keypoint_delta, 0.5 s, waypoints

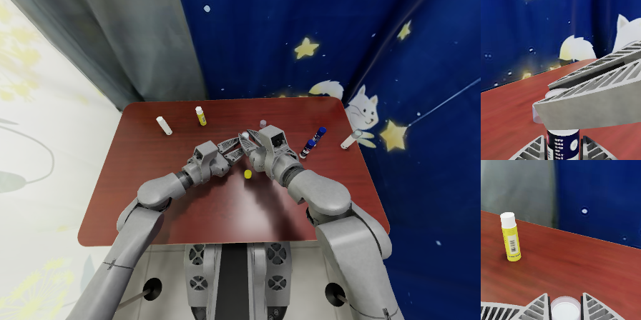R 8 465 317, -43 45 78, 87 0 49, 24. L 6 513 317, 71 26 65, 67 1 -74, 27. Base. Camera 563, -2 90 43, 100 2 0

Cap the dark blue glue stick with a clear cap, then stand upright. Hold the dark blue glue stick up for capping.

R500501500522500511480500487 L488490490519496482487495519
